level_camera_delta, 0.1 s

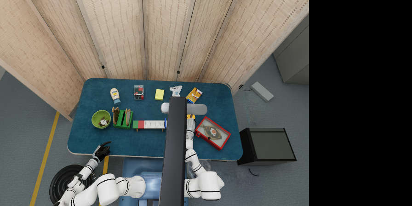R 293 1204 395, 14 99 3, -3 -2 100, 29, tips -31 79 135, -35 123 134, -30 80 72, -46 84 67, -64 89 60. L -296 1160 257, 59 -50 63, -10 74 67, 53, tips 35 68 137, 39 135 135, 32 81 72, 49 85 65, 66 90 57. Camera 1297, 1 89 45, 100 -2 0

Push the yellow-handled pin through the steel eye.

R475508540496518504507t500500500i500500500m500500500 L500500500500500500507t500501500i500500500m500500500
